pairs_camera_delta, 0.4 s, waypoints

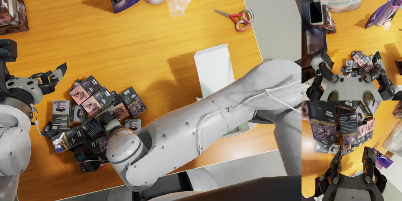R -115 59 747, -33 -26 91, -48 -78 -40, 65. L -265 -80 602, -3 -67 74, 100 -5 0, 121. Camera 881, 0 -18 -98

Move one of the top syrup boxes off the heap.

R: position x=-14 y=+11 z=+5 rotation rx=+0.3 ry=+0.9 rz=-4.3 grip=-2
